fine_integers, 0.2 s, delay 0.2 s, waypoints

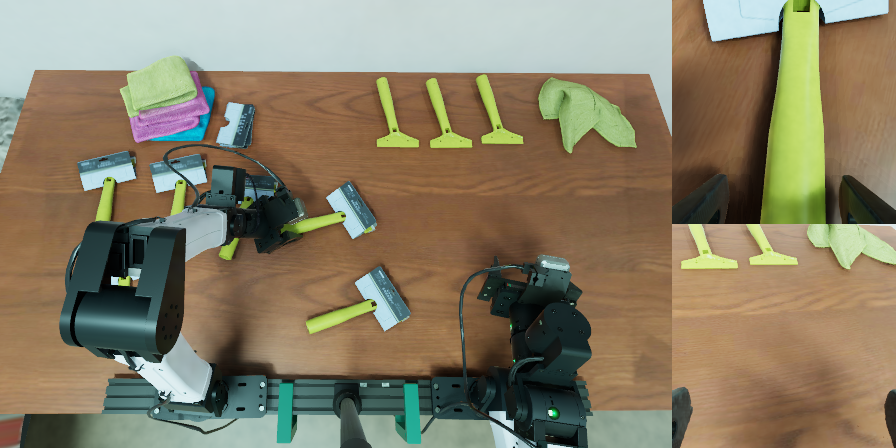R 217 -303 146, 87 -26 -43, -23 -97 13, 95. L 336 119 22, 23 -64 -73, -94 -34 0, 52. Camera 64 34 794, 34 -1 -94, 0 -100 1
21676,-30284,14584,24698,-1855,15338,9480,33644,11903,2186,21192,-14854,8296,5236

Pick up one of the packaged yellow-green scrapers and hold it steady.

24187,-25961,14617,27570,5544,11136,7980,33703,11824,4953,21184,-14785,8050,0
